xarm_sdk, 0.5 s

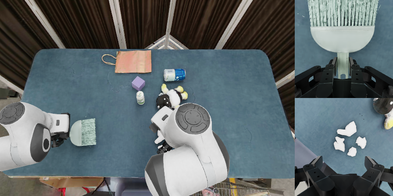R 319 -108 186, -1 0 -100, 73 -68 0, 85. L 348 360 74, 0 1 -100, -99 -17 0, 22. Camera 225 -20 849, 38 2 -93, 4 -100 0
right.set_servo_cartesian([319.4, -108.0, 185.8, -179.9, 0.3, 47.2])
right.set_gripper_position(849)
left.set_servo_cartesian([347.7, 360.1, 73.9, -180.0, 0.8, -80.4])
left.set_gripper_position(224)

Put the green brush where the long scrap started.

right.set_gripper_position(848)
left.set_servo_cartesian([349.3, 360.0, 30.9, -180.1, 0.7, -80.5])
left.set_gripper_position(2)
